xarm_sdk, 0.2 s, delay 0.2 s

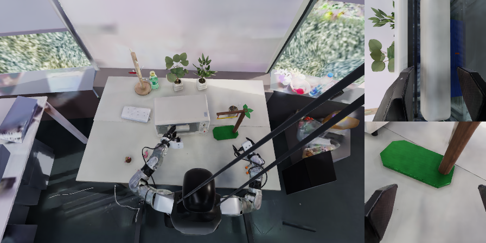R 357 -256 76, 85 36 -39, 46 -86 21, 82. L 387 118 152, 89 -37 -27, -31 -4 -95, 41. Camera -84 47 1137, 47 3 -88, 5 -100 -1
right.set_servo_cartesian([357.2, -255.7, 76.4, 151.6, -63.9, 54.2])
right.set_gripper_position(850)
left.set_servo_cartesian([386.8, 118.2, 152.3, -106.0, -8.5, -110.1])
left.set_gripper_position(424)

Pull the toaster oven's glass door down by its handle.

left.set_servo_cartesian([386.9, 114.5, 153.4, -105.7, -8.7, -110.6])
left.set_gripper_position(283)
